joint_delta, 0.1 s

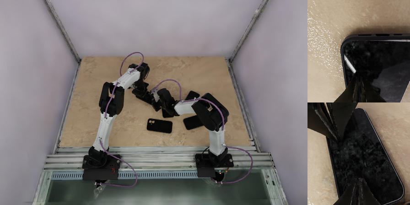R joints 41 115 57 18 0 0, 374 23 27, 57 50 -65, 66 -76 -1, 0. L joints -25 138 116 -70 7 -85, 409 94 26, -7 -10 -99, 87 -50 -1, 0. Camera -172 34 970, 49 -1 -87, -1 -100 1

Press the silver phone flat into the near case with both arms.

R492467517421495494500 L500526574447510500500
